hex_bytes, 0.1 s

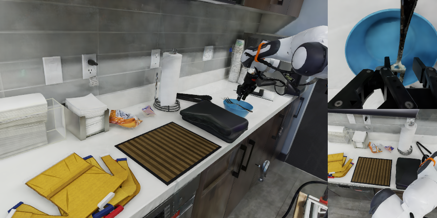R 499 424 1213, -11 97 19, -86 0 -51, 40. Camera 538, 4 41 91, 99 -11 0

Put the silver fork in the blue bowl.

80680A8598008008008E0
